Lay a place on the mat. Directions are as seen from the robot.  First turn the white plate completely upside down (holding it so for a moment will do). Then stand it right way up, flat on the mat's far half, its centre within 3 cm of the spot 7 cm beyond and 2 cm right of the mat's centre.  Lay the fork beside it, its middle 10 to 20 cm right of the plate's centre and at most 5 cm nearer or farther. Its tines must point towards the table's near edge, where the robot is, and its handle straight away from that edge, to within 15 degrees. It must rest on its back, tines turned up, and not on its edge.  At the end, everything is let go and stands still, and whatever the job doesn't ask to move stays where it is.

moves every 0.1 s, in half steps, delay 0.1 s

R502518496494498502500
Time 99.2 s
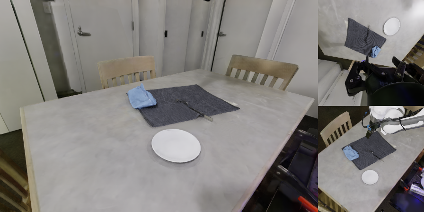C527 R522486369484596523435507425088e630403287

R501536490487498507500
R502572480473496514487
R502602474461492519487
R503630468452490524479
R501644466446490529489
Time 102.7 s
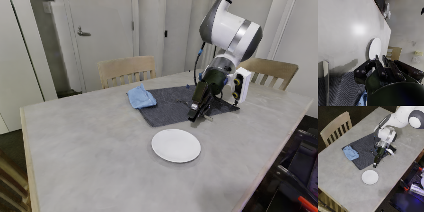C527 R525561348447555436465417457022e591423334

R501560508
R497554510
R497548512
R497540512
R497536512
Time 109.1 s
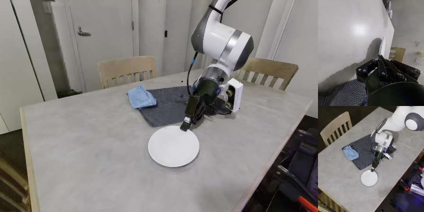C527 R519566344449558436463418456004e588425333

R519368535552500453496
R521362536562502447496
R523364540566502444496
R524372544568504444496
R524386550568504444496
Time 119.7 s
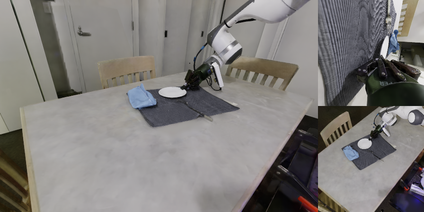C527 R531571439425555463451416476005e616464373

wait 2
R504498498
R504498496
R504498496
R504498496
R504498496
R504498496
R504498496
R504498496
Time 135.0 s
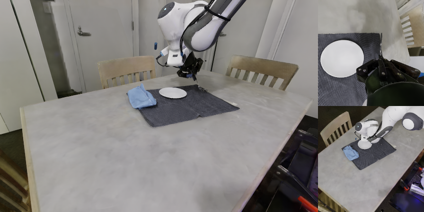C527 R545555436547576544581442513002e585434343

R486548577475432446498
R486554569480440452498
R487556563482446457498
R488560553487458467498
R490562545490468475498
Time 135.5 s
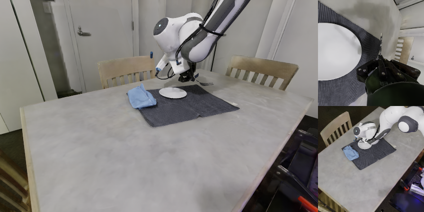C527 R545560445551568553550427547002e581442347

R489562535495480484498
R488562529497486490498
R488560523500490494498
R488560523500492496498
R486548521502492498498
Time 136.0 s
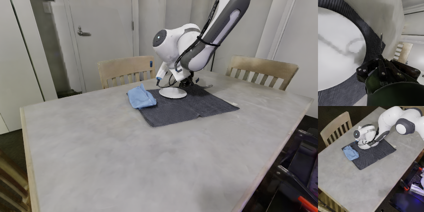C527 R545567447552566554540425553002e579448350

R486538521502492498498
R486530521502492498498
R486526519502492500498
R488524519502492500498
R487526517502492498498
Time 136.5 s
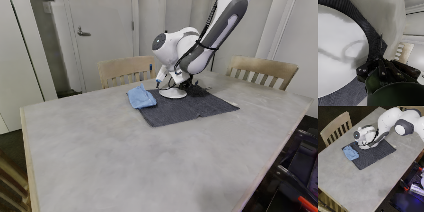C527 R545570448552566554539425553002e578450351

R489526515500494500498
R489522511
R493512509
R495502506
R498496502
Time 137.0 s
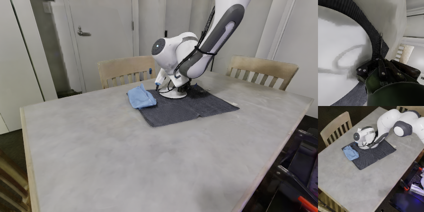C527 R544573450551565556538425554002e577453351

R500496498
R502498496
R504498496
R504498496
R504498496
R504498496
R504498496
R504498496
R504498496
R504498496
R504498496
R504498496
R504498496
R502498496
R502498498
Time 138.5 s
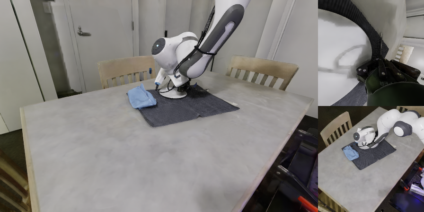C527 R543573450551565556537425554002e578454352

hold
R500498498500500500514
R500500496500500500507
R493498491500500500507
R487496483
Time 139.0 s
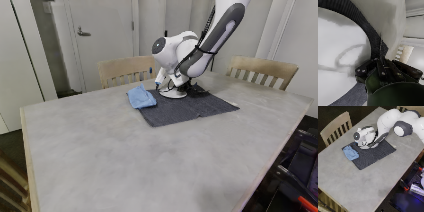C527 R544572450551565556537425554011e578453351

R480490476
R475484470
R477452470500502500513
R484422471500502500513
R501386468493504507538
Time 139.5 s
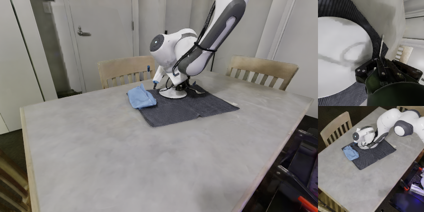C527 R540569447549566556538425555016e578449349

R517362460483504511529
R534356455475504518540
R546360454472502522540
R543392458474500520540
R535424463479500518538
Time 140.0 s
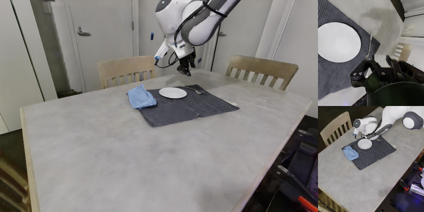C527 R542546443543576548546436561054e588433344

R520464470487500511528e551460488
R506494477493498507520e530484499
R499510484494498502510
R496512494
R494508500
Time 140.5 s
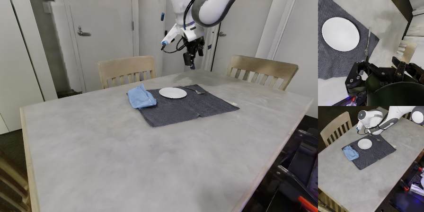C527 R546538438538582542550443566087e597424341

R494506502
R494504504
R497504506
R499504506
R499504506
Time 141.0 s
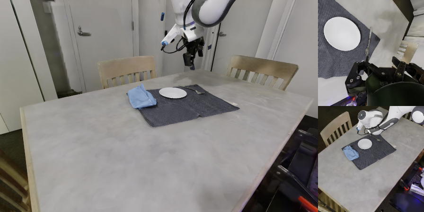C527 R546538438538583542549444566087e597424341

R497504506
R497502506
R497500506
R497498506
R496498504
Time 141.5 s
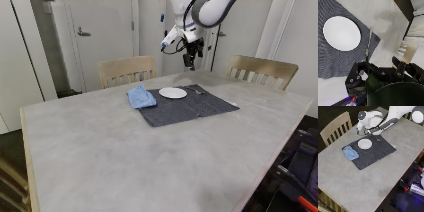C527 R546539438538583542549444567087e597425341

R498498504
hold
hold
hold
hold
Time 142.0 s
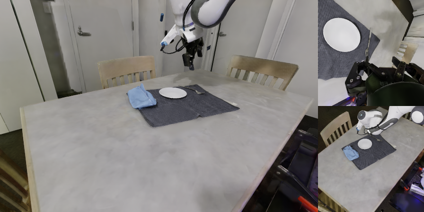C527 R545539439538583542549444566087e597425342

hold
hold
hold
hold
hold
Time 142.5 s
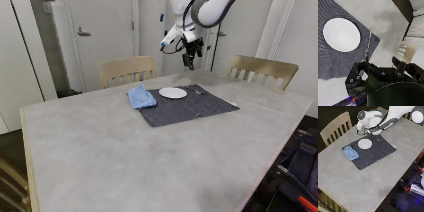C527 R545539439538583542549444566087e597425342

hold
hold
hold
hold
hold
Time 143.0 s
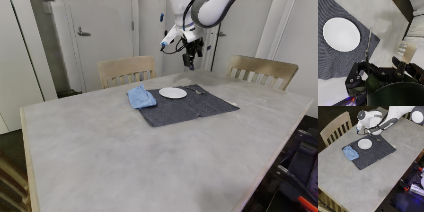C527 R545539439538582542549444566087e597425342

done
